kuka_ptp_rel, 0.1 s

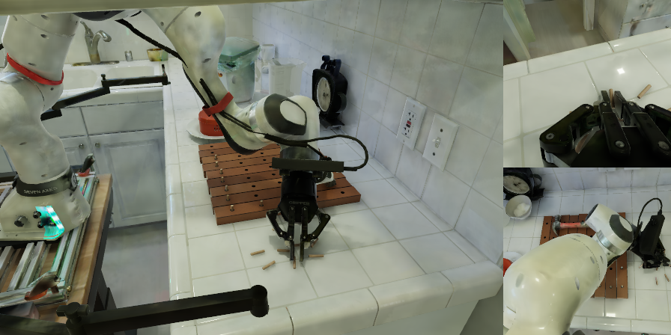R joints -12 35 -7 -105 -60 121 -48, 536 -361 15, -25 -75 -61, -95 31 0, 15. Camera 344 -796 500, 19 83 -52, 97 -23 0

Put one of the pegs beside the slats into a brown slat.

PTP_REL {A1 -0.21, A2 0.19, A3 0.21, A4 0.35, A5 0.73, A6 -0.42, A7 -0.51}
GRIP(0.3)
